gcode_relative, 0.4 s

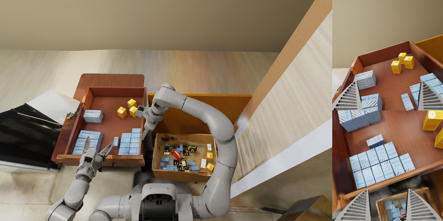R 415 98 165, -2 31 -95, 94 -33 -12, 74. L 328 333 226, 93 0 -38, -11 -96 -26, 119. Camera -89 -10 1136, 57 -2 -82, 0 -100 2

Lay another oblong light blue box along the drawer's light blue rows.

T1 G91 G1 X-13.5 Y-90.3 Z-66.6 A-4.9 B4.7 C-12.8 S74.7
